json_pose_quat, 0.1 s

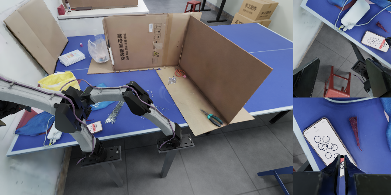R 213 303 89, 17 52 -84, 95 -32 -1, 7. L 97 476 330, 45 31 -84, 57 -82 1, 87. Camera -306 14 793, 66 -12 -75, -18 -98 0
{"right": {"position": [0.213, 0.303, 0.089], "rotation": [0.170, -0.780, -0.556, -0.230], "gripper": 0.007}, "left": {"position": [0.097, 0.476, 0.330], "rotation": [0.082, -0.915, -0.287, -0.273], "gripper": 0.087}}

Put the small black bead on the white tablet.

{"right": {"position": [0.196, 0.334, 0.069], "rotation": [0.176, -0.753, -0.593, -0.225], "gripper": 0.001}}
